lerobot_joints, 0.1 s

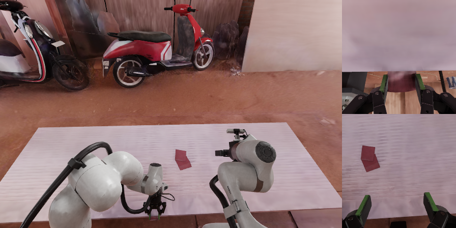R joints -3 -63 -8 -160 -4 127 -4, 354 -364 414, 50 0 -87, -2 -100 -1, 91. L joints -26 18 -18 -147 -24 133 -20, 159 34 17, -60 5 -80, -4 -100 -3, 50. Camera -81 -31 1159, 70 -5 -71, -4 -100 2
{"right_j1.pos": -3.0, "right_j2.pos": -62.8, "right_j3.pos": -8.3, "right_j4.pos": -159.9, "right_j5.pos": -3.5, "right_j6.pos": 127.2, "right_j7.pos": -3.9, "right_grip.pos": 100, "left_j1.pos": -25.7, "left_j2.pos": 18.4, "left_j3.pos": -18.2, "left_j4.pos": -147.1, "left_j5.pos": -23.6, "left_j6.pos": 132.8, "left_j7.pos": -19.9, "left_grip.pos": 55}

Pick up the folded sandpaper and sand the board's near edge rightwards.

{"right_j1.pos": -3.0, "right_j2.pos": -62.8, "right_j3.pos": -8.3, "right_j4.pos": -159.9, "right_j5.pos": -3.5, "right_j6.pos": 127.2, "right_j7.pos": -3.9, "right_grip.pos": 100, "left_j1.pos": -26.3, "left_j2.pos": 21.3, "left_j3.pos": -18.0, "left_j4.pos": -141.6, "left_j5.pos": -23.7, "left_j6.pos": 132.6, "left_j7.pos": -21.7, "left_grip.pos": 11}
